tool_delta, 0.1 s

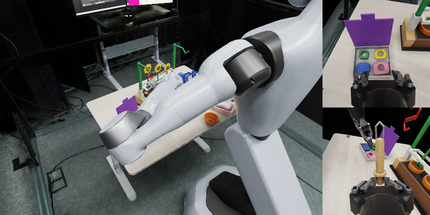R 86 732 868, -81 55 -20, -40 -28 87, 22. L -75 745 742, -36 89 28, 62 0 78, 64. Camera 825, -1 67 74, 100 1 0

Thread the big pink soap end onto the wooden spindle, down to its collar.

R507490526501511514478 L500500500500500500501
